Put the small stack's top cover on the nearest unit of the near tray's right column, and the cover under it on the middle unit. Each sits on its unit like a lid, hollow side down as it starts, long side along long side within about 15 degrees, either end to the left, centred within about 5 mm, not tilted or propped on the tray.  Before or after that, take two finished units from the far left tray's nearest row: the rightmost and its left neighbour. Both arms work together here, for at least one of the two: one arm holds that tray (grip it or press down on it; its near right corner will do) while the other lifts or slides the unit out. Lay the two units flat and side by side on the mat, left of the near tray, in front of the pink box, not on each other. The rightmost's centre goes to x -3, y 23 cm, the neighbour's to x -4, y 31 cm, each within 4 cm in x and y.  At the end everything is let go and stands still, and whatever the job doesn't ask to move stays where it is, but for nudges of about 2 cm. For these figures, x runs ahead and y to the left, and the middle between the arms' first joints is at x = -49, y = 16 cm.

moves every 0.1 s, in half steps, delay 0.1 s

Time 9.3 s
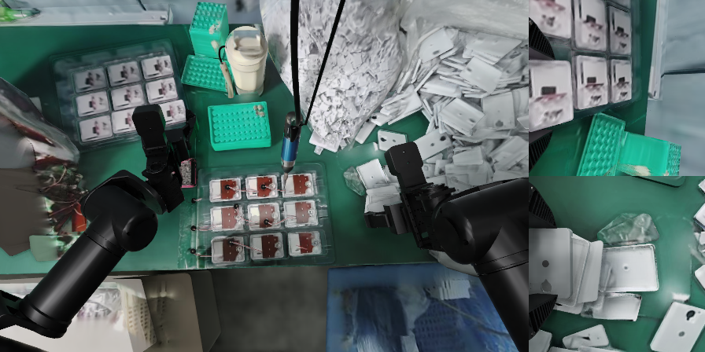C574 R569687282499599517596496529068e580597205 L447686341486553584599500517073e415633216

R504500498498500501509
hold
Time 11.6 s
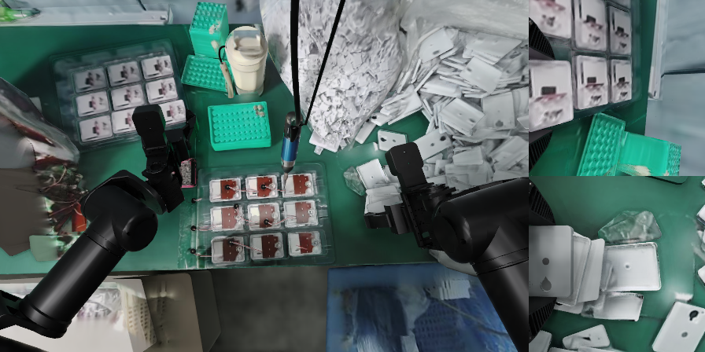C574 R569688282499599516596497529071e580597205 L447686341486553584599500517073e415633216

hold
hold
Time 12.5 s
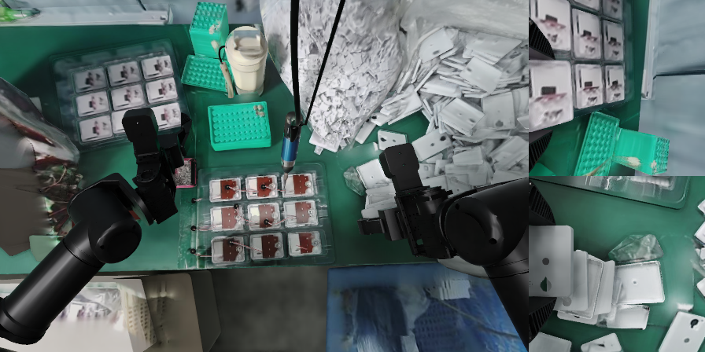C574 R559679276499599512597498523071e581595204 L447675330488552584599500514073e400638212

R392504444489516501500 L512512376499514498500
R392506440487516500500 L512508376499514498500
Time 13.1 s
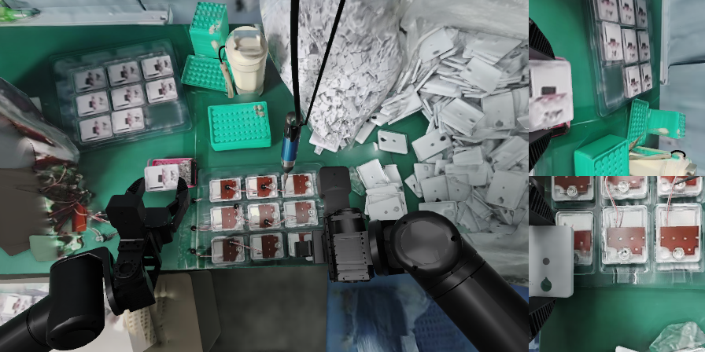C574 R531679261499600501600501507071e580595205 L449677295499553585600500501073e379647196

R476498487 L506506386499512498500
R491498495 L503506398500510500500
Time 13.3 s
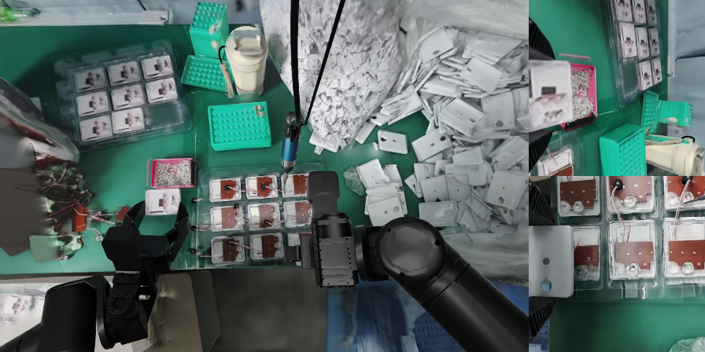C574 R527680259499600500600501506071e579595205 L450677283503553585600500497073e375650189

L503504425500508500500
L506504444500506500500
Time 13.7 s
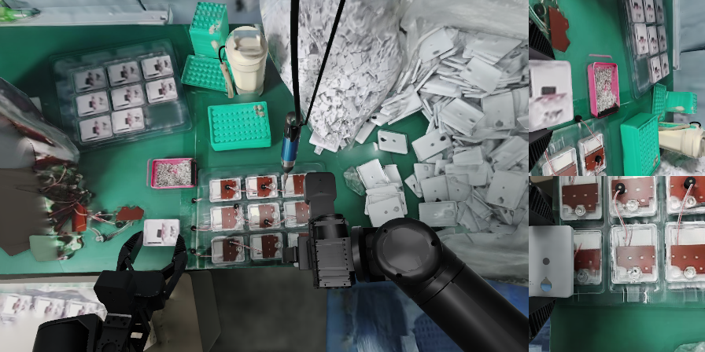C574 R527679259499600500600501506071e579595206 L451678269507553585600500492073e370651181

hold
hold
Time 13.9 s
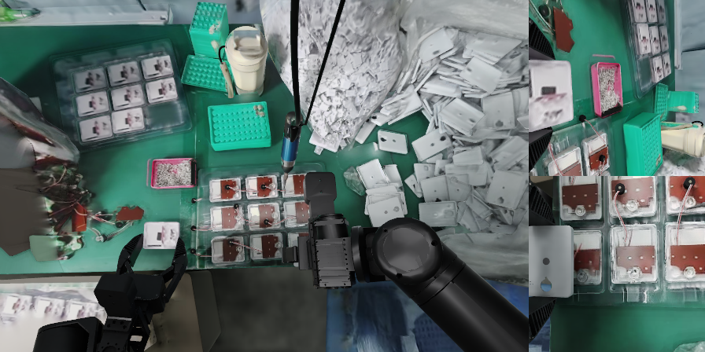C574 R527679259499600500600501506071e579595206 L450678269507553585600500492073e370652180

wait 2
R498514510 L500514496
R495526518 L501530488
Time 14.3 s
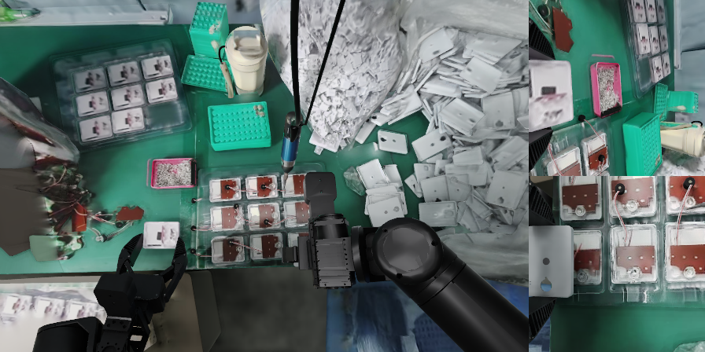C574 R527680259499600500600501506071e579595206 L451678269507552585600500492073e370652180

R495542522 L500550482
R495550525 L500558482
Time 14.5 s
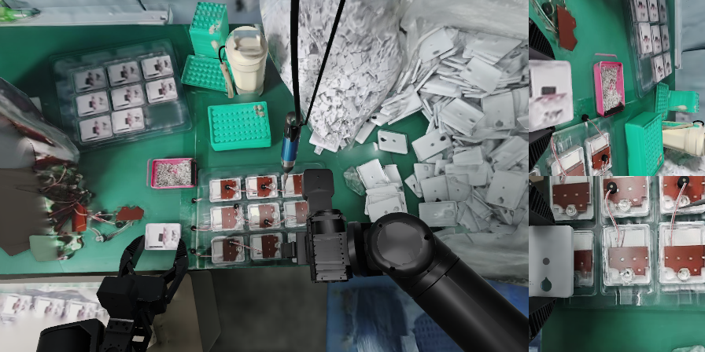C574 R526682262499600500600501506071e577596208 L451681268507552585600499492073e370653178

R496542515 L498546487
R500528504 L496532493
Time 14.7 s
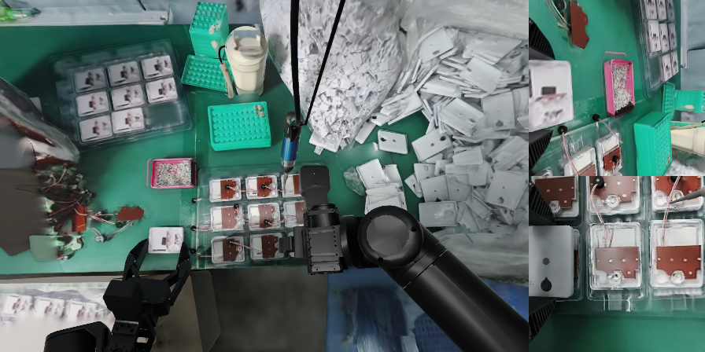C574 R525687264499600500600501506071e575598210 L451686266507552585600499492073e370654176

R501518502 L497516499
R500512500 L499512498e504508489
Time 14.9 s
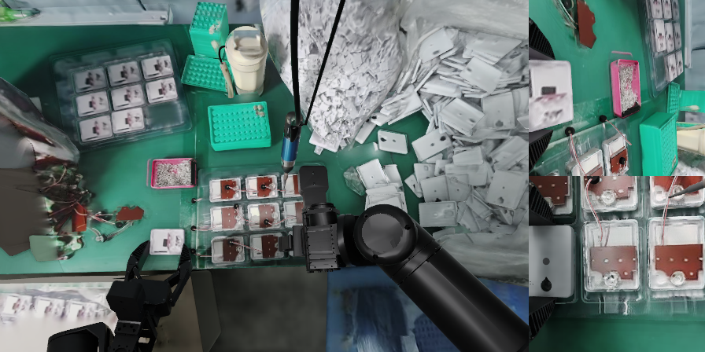C574 R525689265499600500600501506071e574599210 L451688266507553585600500492073e371655175

R500508500 L499506498e504508489
R502504499 L497504499
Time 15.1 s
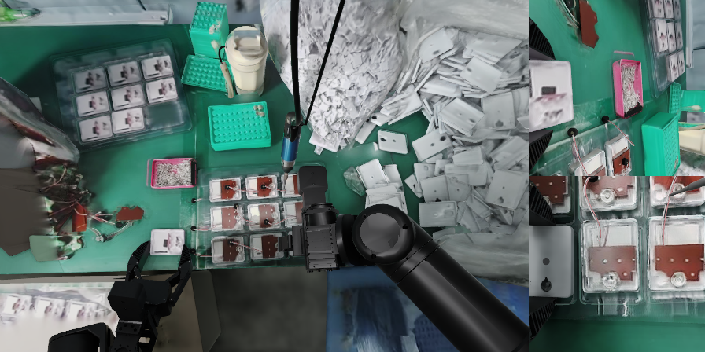C574 R525690265499600500600501506071e574599210 L451689266507553585600500492073e371655175

hold
hold
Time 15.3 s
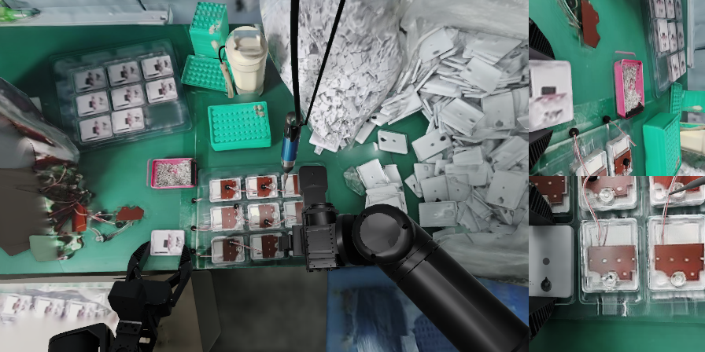C574 R525690265499600500600501506071e574600210 L451689266507553585600500492073e371656174

hold
R499502498498500501514 L500500500500500500514
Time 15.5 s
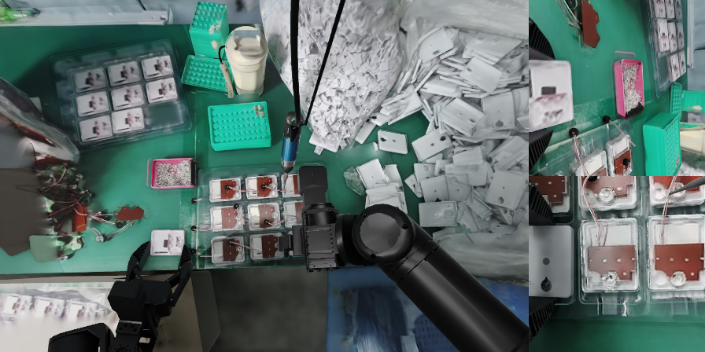C574 R525690265499600500600501506071e574600210 L451689266507553585600500492073e371656174

R499502498498500501509 L500500500500500500510
R500502500500500500506 L500500500500500500507
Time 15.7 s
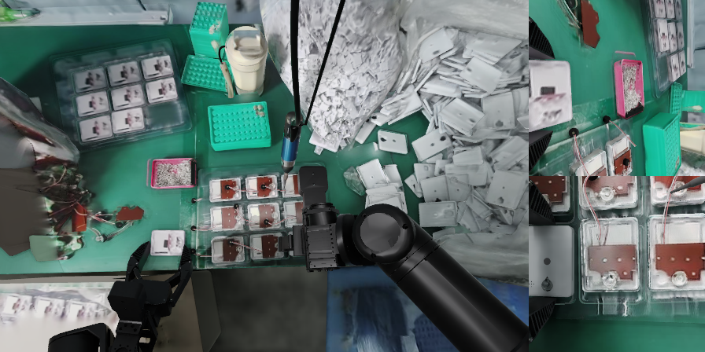C574 R526690265499600500600501506076e574600210 L451689266507553585600500492077e371656174

hold
hold
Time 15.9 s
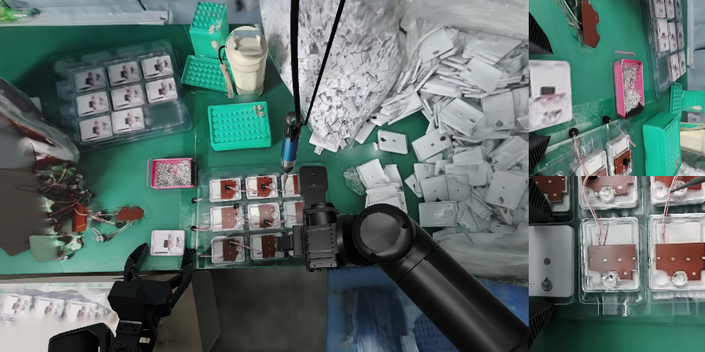C574 R525690264499600500600501506080e574600211 L451689266507553585600500492082e371656174

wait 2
R500480500 L500480500
R500462500 L500458500
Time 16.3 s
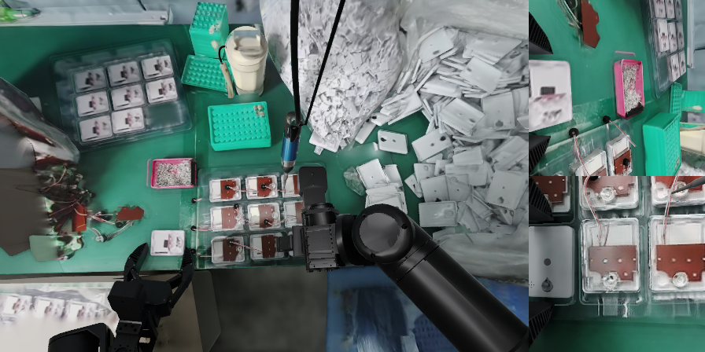C574 R525690264499600499600501506080e574599210 L451689266507553584600500492082e371655174

R524438513507496501500 L490428525497498499500
R547428524514492502500 L481412547496494500500
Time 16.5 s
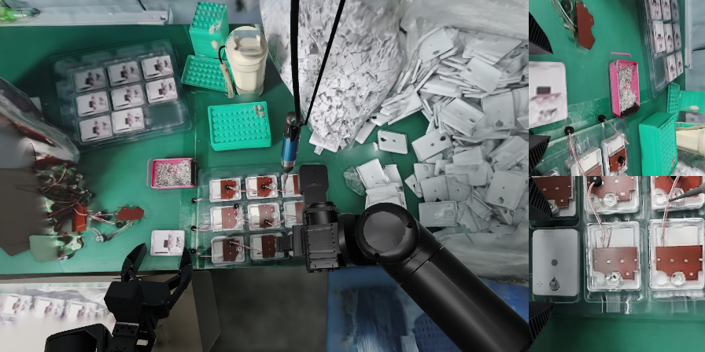C574 R526686264499600500600501507080e575598210 L451685266507555584600500492082e371654176

R583450542526490503500 L464430589496486500500e528490553
R602478548533484504500 L456468613490482498500e544496557
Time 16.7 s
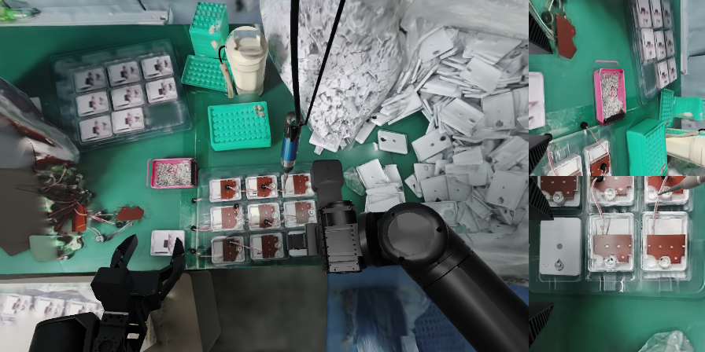C574 R532680267499600507599501510080e579595206 L448677272504556583600500495082e372653181

R614492546533484504500 L443492624486478498500
R607492545533484504500e550522435 L442490627486478498500
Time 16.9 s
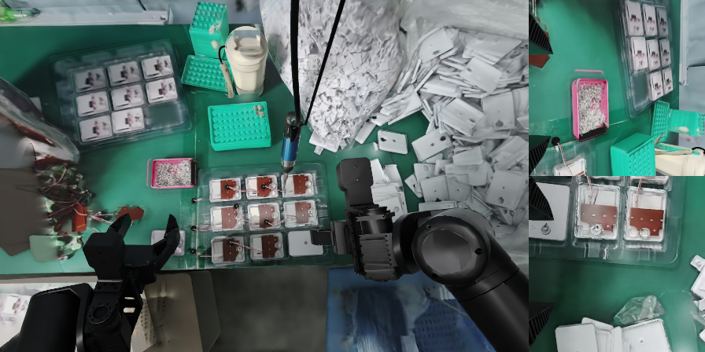C574 R544679273497598519599500516080e584595200 L443676283499560580600499502082e376652187

R607492545532484502500e547522432 L445490628486478498500
R605496542531484505500 L444490626486478498500
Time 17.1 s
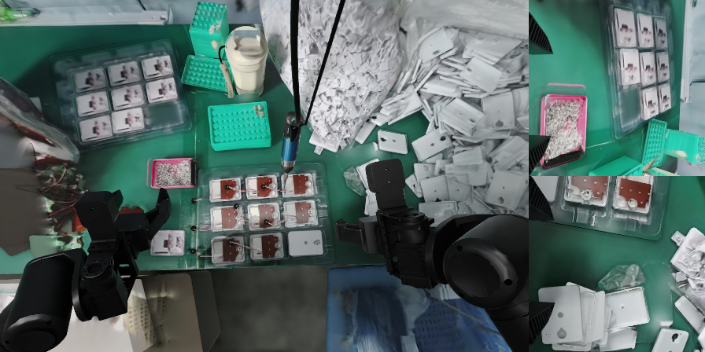C574 R555678278494595531597498522080e589597194 L437676296493565576600499509082e380649194

R571520532521490503500 L447494624486480498500e562452576
R541550520512496501500 L450496625487480497500e570440579
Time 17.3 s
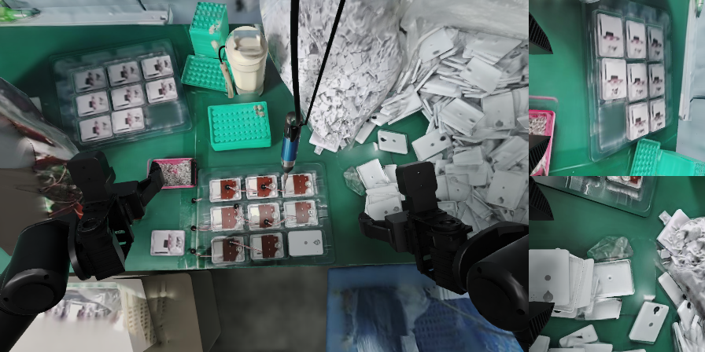C574 R565678283491591540596497527080e593599188 L432675308488569572599499516082e386644202

R511552508 L462508617490484498500
R507538501 L467514610494490501500
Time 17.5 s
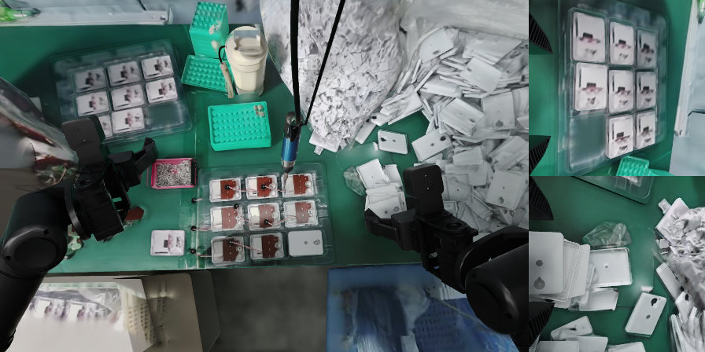C574 R568683285490590543596497529080e593600187 L428676321485572568597499522082e393639210

R499518503 L481518579496496502500
R498512501 L486512554
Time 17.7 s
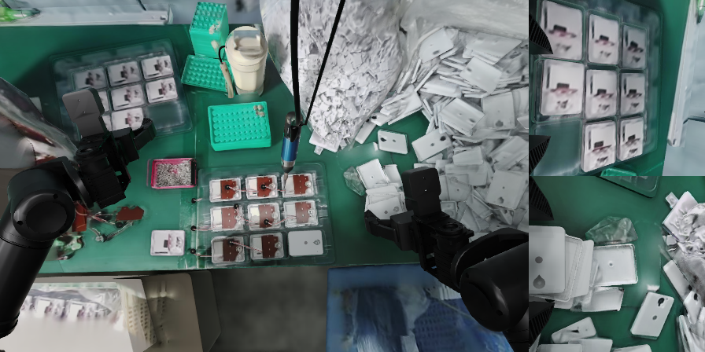C574 R569686285490590543596497528080e593601187 L425678331484573567597499525082e399631216

R501506502 L495508525
L497500508
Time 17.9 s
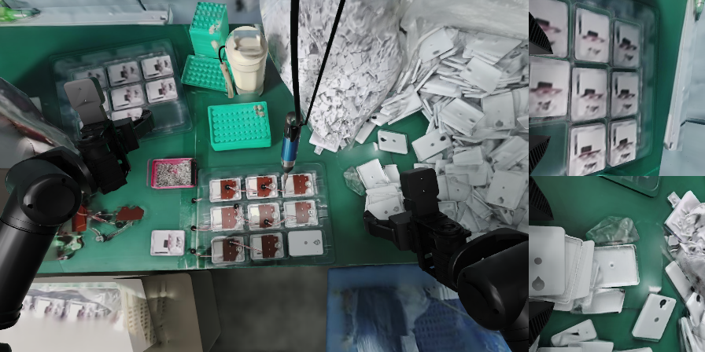C574 R569687285490590543596497528080e593601187 L424679335483573566597500525082e403627218

hold
hold
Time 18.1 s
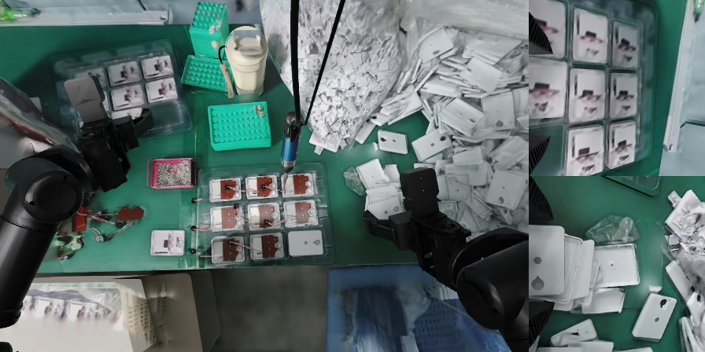C574 R569687285490590543596497528080e593602187 L424680336483573566597500525082e403626219

L503498501
L503498501
L503498501
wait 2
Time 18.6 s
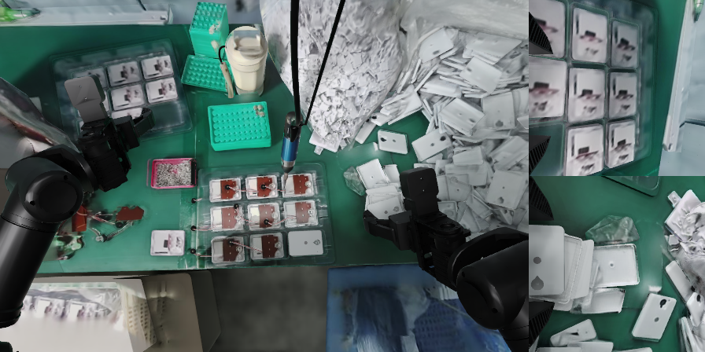C574 R569687285490590543596497528080e593602187 L424679336483573566597500525082e403626219

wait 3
R497500499
R497500499500500500495
R497500499500500500495
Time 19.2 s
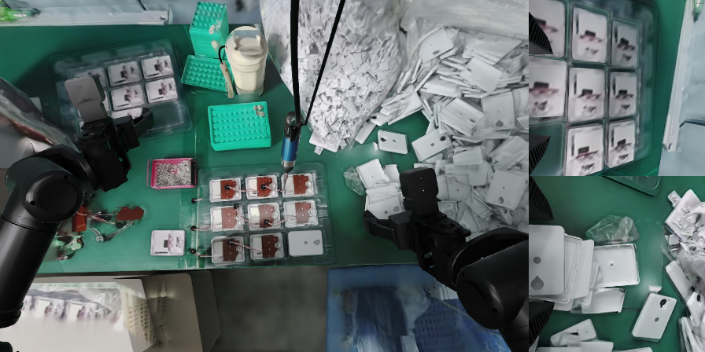C574 R569687285491590543596496528080e593602187 L424679336483573566597500525082e403626219

R497500499500500500492
R499500498500500500492
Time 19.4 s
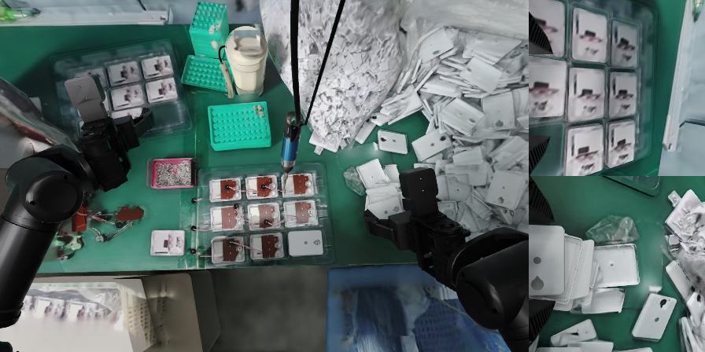C574 R569687285491590543596496528076e593602187 L424679336483573566597500525082e403626219

R500500500500500500492
R500500500500500500492
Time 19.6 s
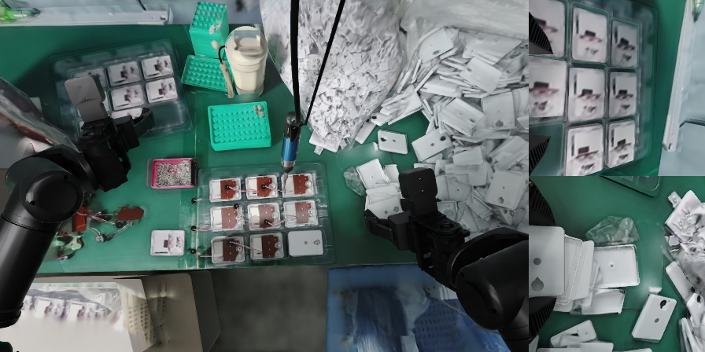C574 R568687285491590543596496529072e593602187 L424679336483573566597500525082e403626219

R500500500500500500492
R500500500500500500495
